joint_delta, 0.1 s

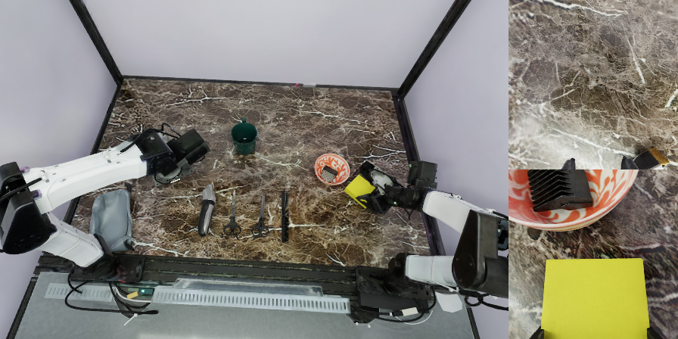R joints -7 78 27 -14 -31 -50, 266 -358 33, 43 45 -78, 72 -70 0, 59. L joints -48 89 69 -62 -29 -74, 259 233 144, 43 23 -87, 46 -89 0, 32. Camera -121 -11 866, 48 1 -88, 5 -100 1

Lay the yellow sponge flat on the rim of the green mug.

R496405615283486488459 L500500501500500500501
